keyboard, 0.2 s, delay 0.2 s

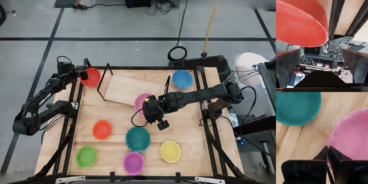R 76 785 213, -29 96 2, -41 -14 90, 2. L -408 828 516, 11 70 71, -99 15 0, 80. Camera 932, 0 91 42, 100 0 0

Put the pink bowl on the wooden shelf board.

R> f2 w15 e4 x2
